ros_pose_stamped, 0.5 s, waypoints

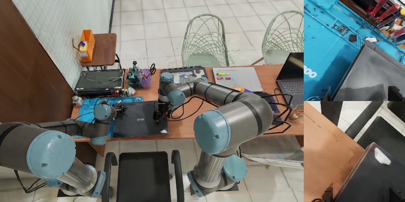R 322 -104 66, -35 6 -93, -57 78 26, 88. L 375 177 67, 43 -7 -90, 51 -81 30, 88. Camera -165 -41 1070, 53 0 -85, -3 -100 -2
right_pose: {position: {x: 0.3221, y: -0.1037, z: 0.0656}, orientation: {x: 0.322, y: -0.929, z: -0.087, w: 0.158}}
right_gripper: {position: 0.0875}
left_pose: {position: {x: 0.3751, y: 0.1775, z: 0.0665}, orientation: {x: 0.929, y: 0.294, z: 0.200, w: 0.100}}
left_gripper: {position: 0.0875}

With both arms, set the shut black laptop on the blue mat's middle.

right_pose: {position: {x: 0.3335, y: -0.0626, z: 0.0664}, orientation: {x: 0.332, y: -0.926, z: -0.089, w: 0.155}}
right_gripper: {position: 0.0876}
left_pose: {position: {x: 0.3736, y: 0.2135, z: 0.0696}, orientation: {x: 0.922, y: 0.314, z: 0.204, w: 0.102}}
left_gripper: {position: 0.0870}
